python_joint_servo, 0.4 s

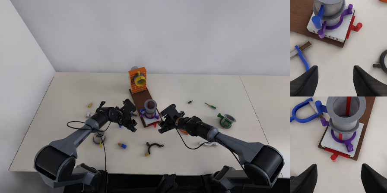R joints 35 82 -45 2 17 -1, 271 -48 148, 47 45 -76, 66 -75 -2, 59. L joints -27 80 -46 -24 37 43, 268 122 145, 30 -40 -87, -77 -64 3, 46. Camera -117 41 929, 57 2 -82, 3 -100 0
right.servo_j([0.608, 1.424, -0.787, 0.039, 0.297, -0.017])
right.gripper.move(0.059)
left.servo_j([-0.465, 1.391, -0.800, -0.420, 0.646, 0.758])
left.gripper.move(0.046)

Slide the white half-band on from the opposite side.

right.servo_j([0.575, 1.378, -0.758, 0.066, 0.248, -0.057])
right.gripper.move(0.060)
left.servo_j([-0.592, 1.471, -0.685, -0.647, 0.553, 1.163])
left.gripper.move(0.039)
